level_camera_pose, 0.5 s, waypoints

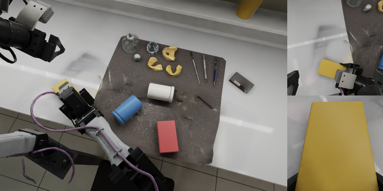R -293 742 267, -53 67 52, 71 1 71, 70. L -278 450 335, 21 88 43, 89 1 -45, 90. Camera 761, 0 93 36, 100 0 0
R427686317447567552571501571070 L430613334521588543589501455090

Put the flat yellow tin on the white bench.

R426687319447565555572500569057
